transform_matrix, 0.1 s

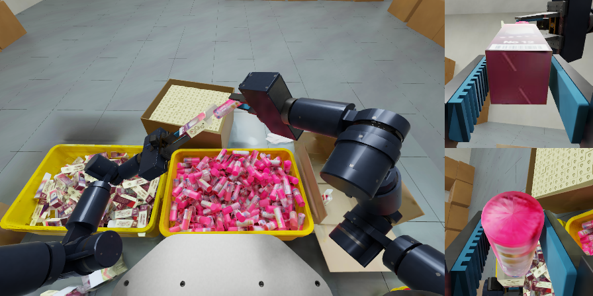R 553 -39 672, 70 58 -41, 1 -58 -81, 28. L 532 110 569, 16 -82 55, -99 -14 8, 34. Base. Camera 154 0 989, 61 0 -79, 0 -100 0
right matrix: 0.711 0.006 0.704 0.553 -0.570 -0.581 0.581 -0.039 0.412 -0.814 -0.409 0.672; gripper: 0.028
left matrix: -0.014 -0.987 0.160 0.532 0.553 -0.141 -0.821 0.110 0.833 0.076 0.548 0.569; gripper: 0.034
base: 0.000 0.000 0.000

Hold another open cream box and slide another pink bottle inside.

right matrix: 0.711 0.006 0.703 0.553 -0.570 -0.581 0.581 -0.039 0.412 -0.814 -0.409 0.672; gripper: 0.022
left matrix: -0.014 -0.987 0.158 0.532 0.553 -0.139 -0.821 0.110 0.833 0.076 0.548 0.569; gripper: 0.028
